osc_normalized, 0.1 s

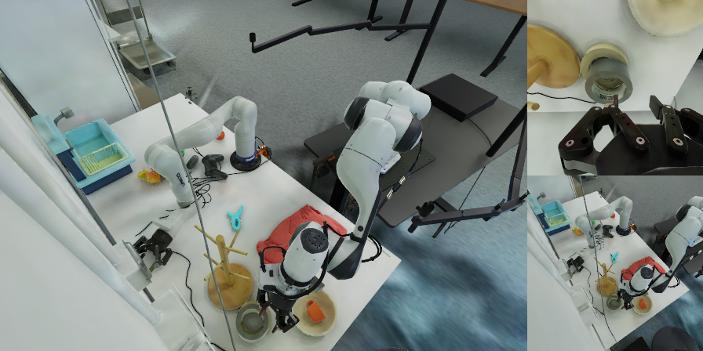R 779 341 132, 40 8 -91, -17 99 1, 54. Camera 912 525 1049, -35 -55 -76, -85 53 0

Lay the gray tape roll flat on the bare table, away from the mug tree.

[0.000, 0.000, 0.000, 0.000, 0.000, 0.000, -0.24]
